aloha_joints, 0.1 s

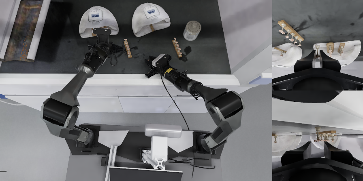R joints 32 107 -49 -23 -35 16, 393 -2 41, 67 66 -34, -70 71 1, 25. L joints -17 94 -69 21 32 -32, 433 201 99, 67 -1 -74, 2 100 0, 9. Camera -44 40 852, 31 2 -95, 5 -100 0
[-0.304, 1.635, -1.207, 0.373, 0.554, -0.551, 0.10, 0.556, 1.874, -0.849, -0.410, -0.614, 0.285, 0.29]

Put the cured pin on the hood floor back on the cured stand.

[-0.304, 1.635, -1.207, 0.373, 0.554, -0.551, 0.09, 0.563, 1.925, -0.846, -0.367, -0.669, 0.223, 0.25]
